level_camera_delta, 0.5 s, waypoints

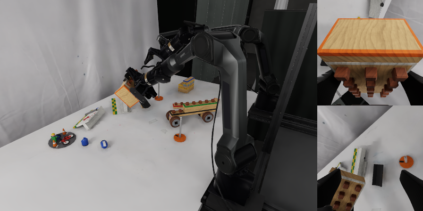R -19 277 953, -62 71 33, 78 50 38, 99. L -110 332 802, -57 52 64, -67 -74 1, 95. Camera 497, 0 47 88, 100 0 0

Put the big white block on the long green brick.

R500500500500500500501 L537479569533484485459
